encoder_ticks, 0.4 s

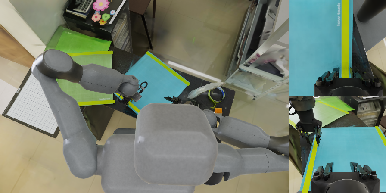R joints -14 6 -56 141 66 -21 14, 329 -78 100, 47 58 -67, 78 -63 0, 45. L joints -48 -65 109 -114 -30 31 39, 337 112 18, 0 1 -100, -78 63 1, 29. Camera -7 21 1209, 31 0 -95, 4 -100 1
1888,2120,1412,3650,2799,1806,2208,45,1500,1307,3293,747,1712,2397,2493,29

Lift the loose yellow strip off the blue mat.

1888,2120,1412,3650,2799,1806,2208,45,1494,1283,3320,753,1686,2384,2459,29
